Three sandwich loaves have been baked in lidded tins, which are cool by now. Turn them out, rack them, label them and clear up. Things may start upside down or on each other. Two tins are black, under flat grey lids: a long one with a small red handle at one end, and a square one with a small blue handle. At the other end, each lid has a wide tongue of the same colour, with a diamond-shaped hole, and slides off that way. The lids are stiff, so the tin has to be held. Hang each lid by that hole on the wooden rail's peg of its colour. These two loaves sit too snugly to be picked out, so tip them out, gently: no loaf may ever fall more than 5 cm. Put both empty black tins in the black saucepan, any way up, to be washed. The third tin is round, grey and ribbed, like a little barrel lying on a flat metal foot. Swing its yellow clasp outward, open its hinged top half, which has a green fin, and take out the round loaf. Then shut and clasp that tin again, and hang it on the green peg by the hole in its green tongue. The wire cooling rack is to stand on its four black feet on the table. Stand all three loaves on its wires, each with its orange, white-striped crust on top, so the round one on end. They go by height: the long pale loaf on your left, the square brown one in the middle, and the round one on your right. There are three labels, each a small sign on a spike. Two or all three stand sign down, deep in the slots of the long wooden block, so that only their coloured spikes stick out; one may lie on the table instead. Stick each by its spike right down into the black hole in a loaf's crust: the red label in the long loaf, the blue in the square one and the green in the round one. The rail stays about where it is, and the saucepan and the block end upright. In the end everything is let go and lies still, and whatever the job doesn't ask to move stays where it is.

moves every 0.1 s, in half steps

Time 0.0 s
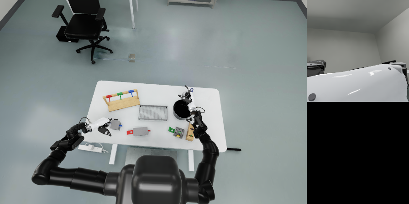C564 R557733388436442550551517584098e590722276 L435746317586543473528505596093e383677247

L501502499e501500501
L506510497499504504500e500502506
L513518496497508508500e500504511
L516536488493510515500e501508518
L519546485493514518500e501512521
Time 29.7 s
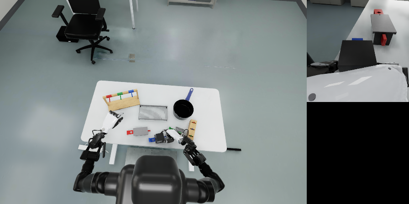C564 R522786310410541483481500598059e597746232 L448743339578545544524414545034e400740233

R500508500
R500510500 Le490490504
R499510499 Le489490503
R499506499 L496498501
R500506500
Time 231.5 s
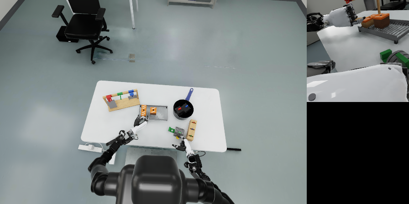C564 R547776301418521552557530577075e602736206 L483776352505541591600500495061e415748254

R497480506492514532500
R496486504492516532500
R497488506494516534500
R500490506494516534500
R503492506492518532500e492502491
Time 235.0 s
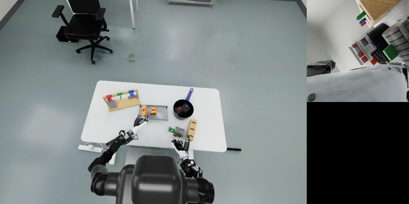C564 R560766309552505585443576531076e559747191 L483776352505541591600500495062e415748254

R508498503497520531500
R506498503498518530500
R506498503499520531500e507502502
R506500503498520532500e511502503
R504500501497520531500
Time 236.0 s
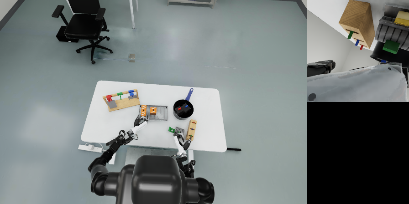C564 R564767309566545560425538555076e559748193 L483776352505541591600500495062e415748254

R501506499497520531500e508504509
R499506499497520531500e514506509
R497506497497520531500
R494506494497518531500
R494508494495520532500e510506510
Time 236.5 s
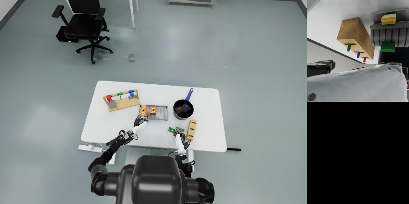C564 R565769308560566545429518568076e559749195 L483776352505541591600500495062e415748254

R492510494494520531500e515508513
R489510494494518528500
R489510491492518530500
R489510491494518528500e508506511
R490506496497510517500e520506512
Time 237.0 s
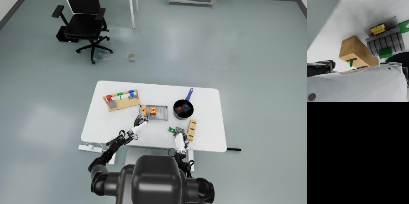C564 R563772306547583530439506579076e560751197 L483776352505541591600500495062e415748254

R492506497497506511500
R492508497497508514500
R490510496495510515500e514506512
R493510496494510514500e524506513
R494504500498504507500
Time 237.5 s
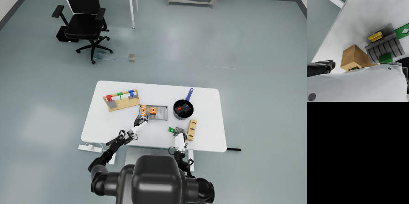C564 R561775304539589524446502584076e563752200 L483776352505541591600500495062e415748254

R496502501
R497502500e513500502
R496502499e514500503
hold
hold
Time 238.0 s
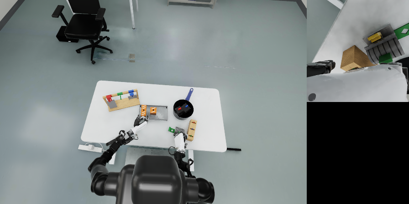C564 R561775304539589524446501584076e565752200 L483776352505541591600500495062e415748254

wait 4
R501512504
R501522507
R507528507e529502510
R505528509e541502514
R508518514
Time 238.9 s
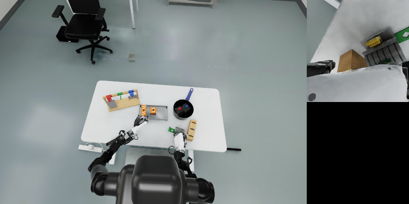C564 R561780306538589524446501584076e569752202 L483776352505541591600500495062e415748254

R508508517
R510492519e535506530
R510482519e543504536
R509476524
R508480526
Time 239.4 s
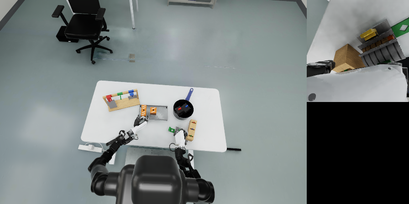C564 R563778311539589523446501584076e575753209 L483776352505541591600500495062e415748254

R511482526
R512484524
R511490526e516502531
R512492527e516502531
R514494529
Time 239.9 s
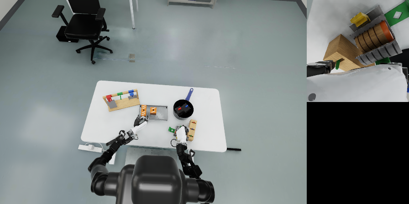C564 R565775317538589524446501584076e578754217 L483776352505541591600500495062e415748254

R514498529
R512502527
R512502527
R512506527
R512508527
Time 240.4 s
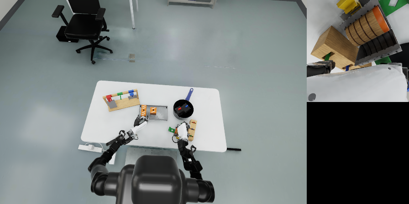C564 R568776324539589524446501584076e578755223 L483776352505541591600500495062e415748254

R511510526
R511512526
R511516523
R508520520
R510514519
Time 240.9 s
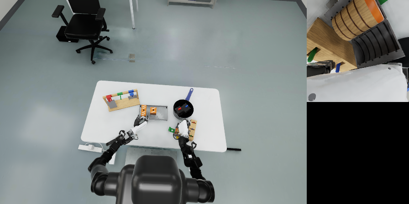C564 R571778330539589525446500584076e578755227 L483776352505541591600500495062e415748254

R508510517
R508484517
R508458517
R507464513
R503486506
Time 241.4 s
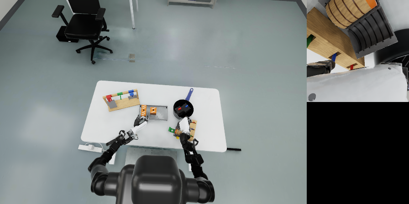C564 R572774334539589524446501584076e580755232 L482776352505541591600500495062e415748254

hold
hold
R503498500501498499500e503500497
R503496500504494496500e506498489
R506496497509488492500e509498478
R506494494510484487500e513496468
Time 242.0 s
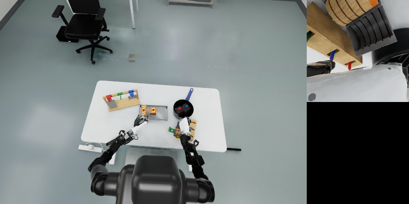C564 R572772334541586531440500580076e581754229 L482776352505541591600500495062e415748254

R504494490513480485500e515494461
R496494487514476483500e518490452
R488496479514472483500e519488448
R478496471514468486500e519484445
R472498466513466488500e519482445
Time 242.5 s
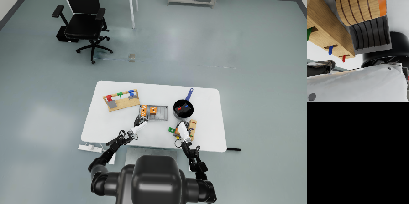C564 R567770330540574554421498561076e586751217 L482776352505541591600500495062e415748254

R468500461510466487500e518480449
R464502457510468490500e515478452
R464502457507470493500e514478456
R468504458504474496500e512482466
R477502467503482497500e509484475
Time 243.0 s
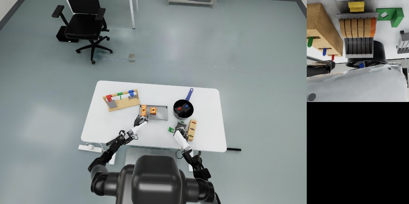C564 R557769320528567569407500537076e589747207 L482776352505541591600500495062e415748254

R488504479501490499500e505490485
R495500491e502496493
hold
hold
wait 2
R501508499499500499511 L500500500500500500505
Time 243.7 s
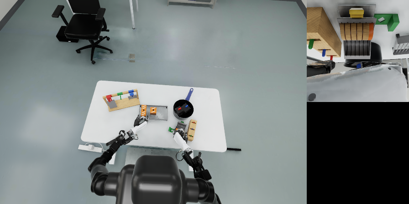C564 R556770318526567570406500534078e590746206 L482776352505541591600500495063e415748254

R500514500500500500511 L500500500500500500505
R500518500500500500506
R499516499
R497514500
R497514500
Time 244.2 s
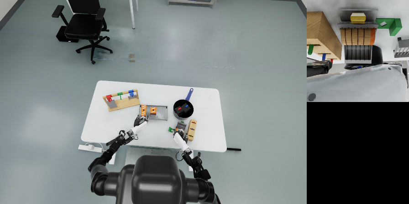C564 R556773318526566570406501534084e589746205 L482776352505541591600500495064e415748254

R497510500
R497508500
R497510500
R497510500
R497510500
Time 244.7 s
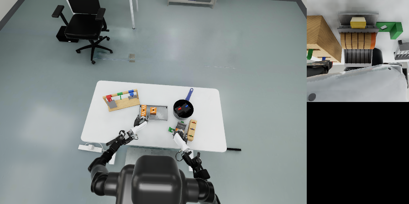C564 R557775318526567570406501534084e589746206 L482776352505541591600500495064e415748254

R497510500
R497510500
R497510500
R497510500
R497510500
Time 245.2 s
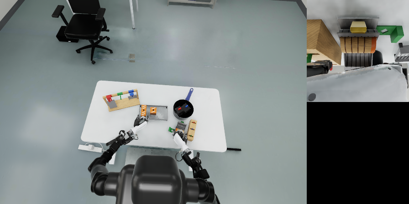C564 R557777318526566570406501534085e588747206 L482776352505541591600500495064e415748254

R497508500
R497504500
R496502501e490506498
R496502501e490504498
hold
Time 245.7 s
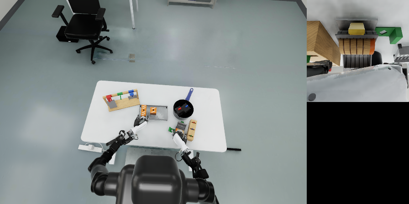C564 R556778318526566570406500534085e587747206 L482776352505541591600500495065e415748254

hold
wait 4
R501512504
R504524507
R501518507
R499514504
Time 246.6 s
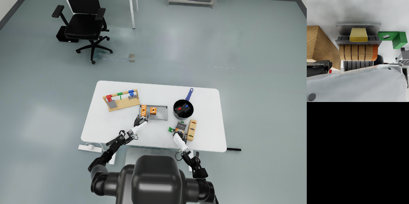C564 R557782319526567570406501535085e586748207 L482776352505541591600500495065e415748254

R497514506
R499516504500502500500
R499514504
R499514504
R499514504
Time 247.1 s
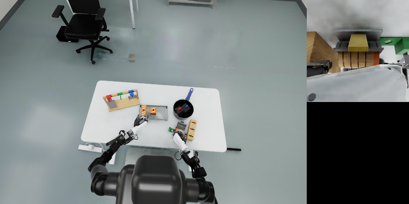C564 R558786320527566570407501536085e585749208 L482776352505541591600500495065e415748254

R497510506
R497506503499500501460
R496500501499498501460
R497500500500498500460
R499500499500500500460
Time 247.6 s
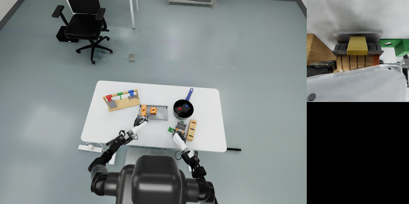C564 R557787321526567570406500535066e585749209 L482776352505541591600500495065e415748254

R499500499500500500460
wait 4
R497480500
R499460501
R501448501
R504448501
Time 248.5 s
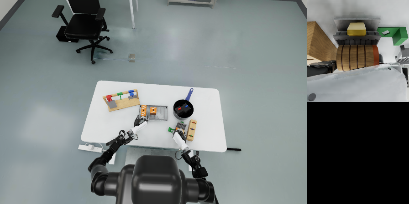C564 R557779321526567569406500535066e586749208 L482776352505541591600500495065e415747254

R503470500
R503490500
hold
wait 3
R499490501501500501490 L506486494511502512500
R496480501503500503490 L512474489522504523500
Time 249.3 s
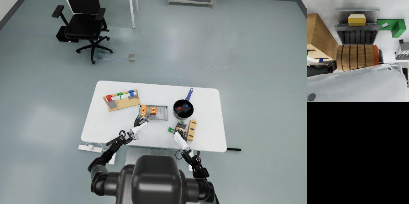C564 R557775321526567570406499535066e587748207 L483774351503536593600506494065e414747254

R493478501504500504490 L513470488526504525500
R490480501504500507490 L511474492529504525500
R490480501505500509490 L513476493529504525500
R490480501507500507490 L514474495528504523500
R490480501506500506490 L514472495528504523500
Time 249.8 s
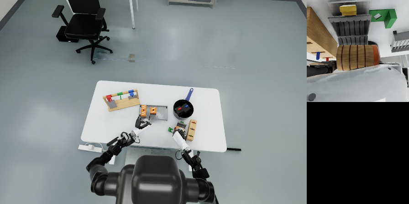C564 R555771321523565573407494535066e587748207 L487769349501513599596528495065e413746254

R489480500504498507490 L514472495529504525500
R490482501505498509490 L514472495529504525500
R490482501507500507490e485506495 L514472495528506523500
R490484501506500506490e483506494 L516472493529506522500
R490482501505500509490 L514472495531504523500
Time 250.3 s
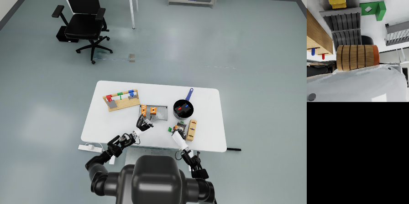C564 R552766321518562576407486534066e584749206 L491762347506485599586551502065e411744257

R492480500505500509490 L516472493531504523500
R492480500507500507490 L516472493531506523500
R490480501507500507490 L514474492529506522500
R490482501506500506490 L514472492529504522500
R490480501506500506490 L514474492531504523500
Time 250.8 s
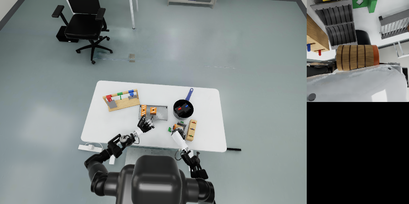C564 R551761321515559579408480533066e583749206 L495755344517461591573566515065e410742259

R489480500505498509490 L514474492532504522500
R489480500505498509490 L514474492531504520500
R492480500507500507490 L514474492531506520500
R489480500507500507490 L514474492531506520500
R489482500506498506490e507498502 L513476493532504522500
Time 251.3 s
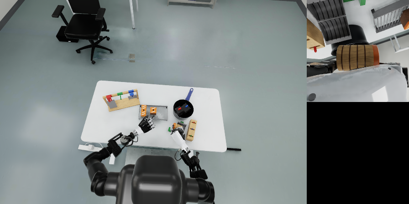C564 R549756322512556582409472532066e582750205 L499750341531442575560573532065e409740263

R489480500506498506490e510498504 L513476493532504522500
R492478500506498506490 L513476493531504520500
R489478500505498509490 L511476492531504520500
R489478500507498507490 L511476492531504520500
R489478500507498507490 L513478493531504520500
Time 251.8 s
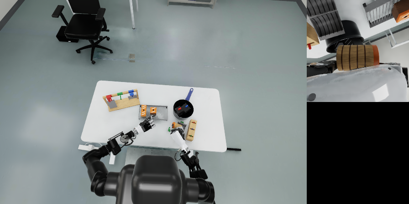C564 R547751321508552585410466529066e583749206 L503744339546431555547572551065e408737266

R489478500507500507490 L513478493534504520500
R487478501505500509490 L513478493534504520500
R489478500505498509490e506500506 L513478493531504520500
R490478501507498507490e510498507 L514478495532504519500
R490478501506498506490 L514478495532504519500e500490511
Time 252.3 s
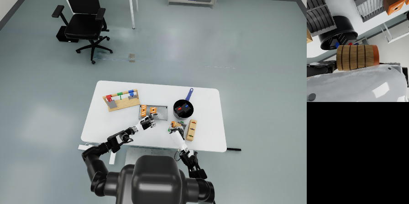C564 R545746322505548588413459527066e582750206 L507739336561428532537562569065e407733270

R490478501506498506490 L513480496532504519500
R489478500506498506490 L513480493532506519500
R489478500505500509490 L513480493534506520500
R489478500505500509490 L514480495534504520500
R490478501505498509490 L516480493532504519500
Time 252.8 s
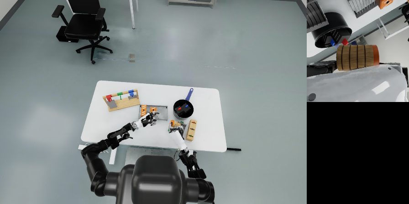C564 R543741322502545590415454525066e581750207 L510736335574434510531547583065e407730274

R490478501507498507490e505500509 L516480493534506518500
R490476501507498507490e507500510 L516480493534506518500
R489480500506498506490 L514480495532504519500
R490478501506498506490 L516480493534504518500
R490478501505500509490 L516480493534506518500
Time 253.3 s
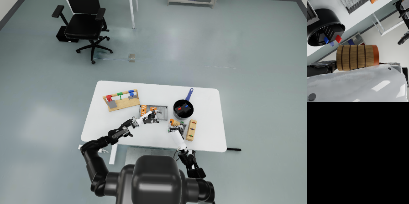C564 R541736322499540592417448521066e582751209 L515732332585449486529523593065e407724279

R490476501505500509490 L516482493534506518500
R489478500505498509490e504502510 L517482495534506518500
R490478501507498507490e507500510 L519482493534506518500
R490480501506498506490 L519480493534506518500
R492480500506498506490 L516482493534504518500
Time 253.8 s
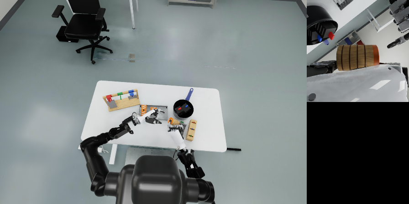C564 R540730322496535594420442518066e581752211 L519728330591471469532499595065e408718283

R492478500507498507490 L516482493535504516500
R489478500505498509490 L517482495535506516500
R489478500504498507490 L516482496535504516500
R490478501505498509490e507502513 L514480497535504516500
R490478501507498507490e508500514 L516482496535504516500
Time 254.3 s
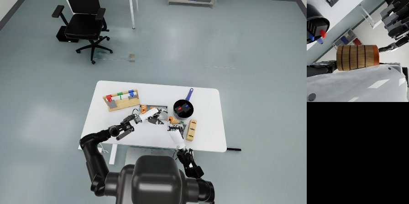C564 R538725322493530595424436514066e581753213 L523725329592497460538475589065e409712287

R493490501 L510486499520502509500
R497498500 L504492499
hold
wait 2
L506500497
L511502495501500499500
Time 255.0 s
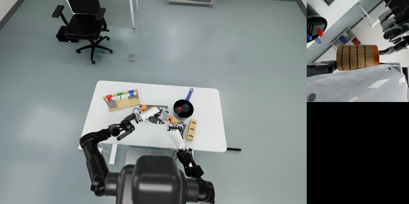C564 R537724322492528596425436513066e581753213 L524724329592502460539472588065e410711288

L517500492
L516502490
L513502493
L513500493
L511500495501502499500
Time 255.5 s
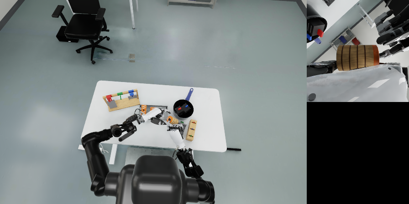C564 R537724322492528596425436513066e581753213 L527724327592501460539471587065e412712289

L511500495
L510500496
L510500496
L510500496
L511500495501502499500
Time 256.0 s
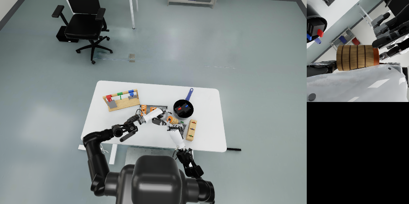C564 R537724322492528596425436513066e581753213 L529724326591501459539470587065e413712289

L509500495
L507500496
L509500497
L510502496
L510500496
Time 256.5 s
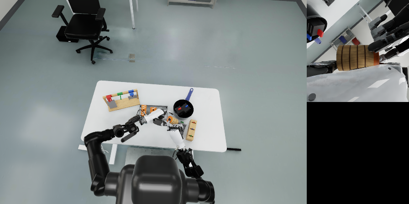C564 R537724322492528596425436513066e581753213 L531724325591500459540470587065e415713290

L509500497
L506500497501500499460
L501500499501500499460
L501500499500500500460
L500500500500500500460
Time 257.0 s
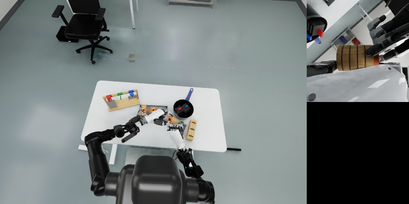C564 R537724322492528596425436513066e581753213 L532724325591500459539469587045e415713290

L500500500500500500460
L500500500500500500460
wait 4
R499498499500500500527
R500498500500500500527
R500500500500500500519
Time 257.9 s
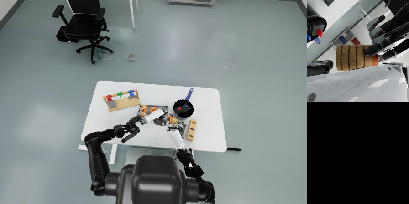C564 R537724322492528596425436513083e581753213 L532724325591500459540469587045e415713290

R501502501500502500505
hold
hold
hold
R503498486
R505494473
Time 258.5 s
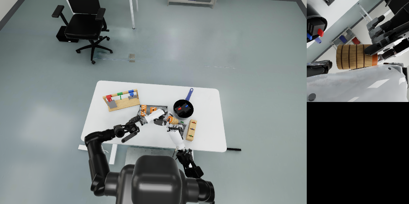C564 R537723320493528596425436513085e581752212 L532724325591500459540469587045e415713290

R503492472
R503496483
R503496486
R502496484
R502496484
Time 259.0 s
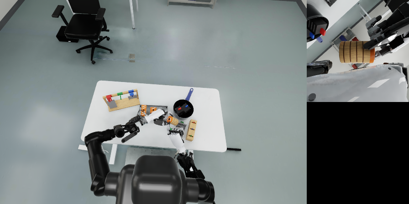C564 R537722316493528596425436513085e582750207 L532724325591500459540469587045e415713290

R503496486e514490489
R503496486e516490490
R500496486
R502498490
R501500496
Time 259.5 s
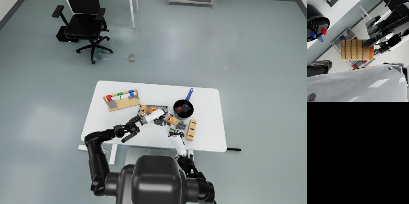C564 R538721313493528596425436513085e583749204 L532724325591500459540469587045e415713290

hold
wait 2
R514492495500502506500e495496489
R540482487501506513500e481492468
R550480485503508514500e475492463
R528492492501506507500e485496478
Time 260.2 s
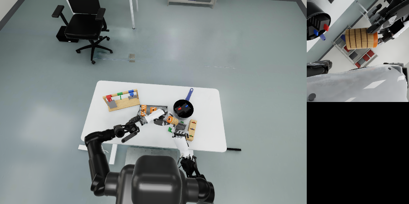C564 R544718311493527596430430515085e581747200 L532724325591500459540469587045e415713290

R507500499
hold
hold
hold
L503510506500498503490e504502501
L511536520500498514490e518502507
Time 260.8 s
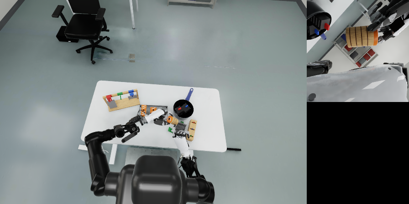C564 R545718311494527596430430515085e580747199 L532726326591503459540470587045e416713290

L519570540498496527490e535502516
L524596557498494538490e551500521
L520614567499490548490e563500522
L510620574500488555490e572498523
L499616574502488557490e577496520
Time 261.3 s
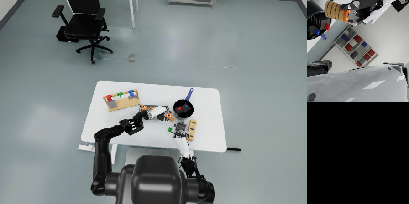C564 R545718311494527596430430515085e580747199 L533755344586540468540488591045e429713295

L484606573503486555490e576494516
L473588565503486552490e573492510
L469564555503486547490e564492506
L474542539505490537490e549492502
L487522521504494521490e531494501
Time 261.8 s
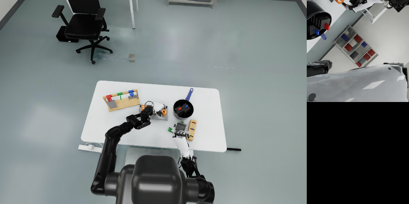C564 R545718311494527596430430515085e580747199 L525773358566572478531500595045e444712297

L498506507501498507490e514498500
hold
hold
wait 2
L500502500
L500506500
